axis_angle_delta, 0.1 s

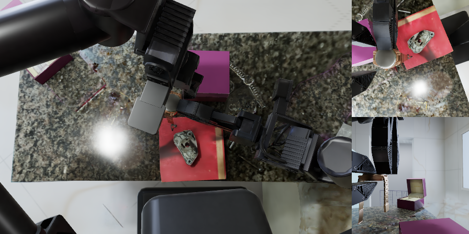R 307 23 170, 34 94 0, -1 0 -100, 15. L 345 40 187, -1 0 -100, 35 94 0, 43. Camera 152 8 886, 19 4 -98, 0 -100 -4

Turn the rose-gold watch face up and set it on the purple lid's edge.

right position: 0.0 0.0 0.0; rotation: -0.80 0.35 -0.48 0.1; gripper: 0.0
left position: 0.4 2.6 2.1; rotation: -0.45 -0.48 0.75 1.2; gripper: 4.4
